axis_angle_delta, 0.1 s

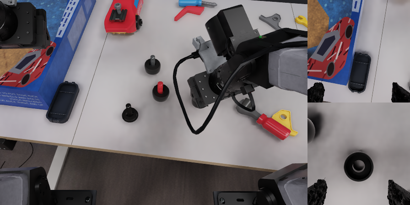R 252 -121 71, 38 16 -91, 39 -92 0, 66. L 268 243 219, 50 2 -87, 4 -100 0, 71. Camera -84 -3 555, 53 1 -85, 1 -100 -1

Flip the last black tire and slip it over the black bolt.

right position: -0.1 -0.1 -0.1; rotation: 0.31 -0.91 -0.26 1.3; gripper: 6.6
left position: 0.0 0.0 0.0; gripper: 7.2
